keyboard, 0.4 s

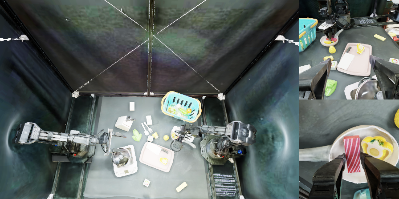R 250 1234 286, 0 100 0, -86 0 51, 23. L -131 1051 199, 98 19 -5, -5 3 -100, 68. Camera 1262, 2 90 43, 100 -2 0

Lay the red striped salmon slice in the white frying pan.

R> s1 x11
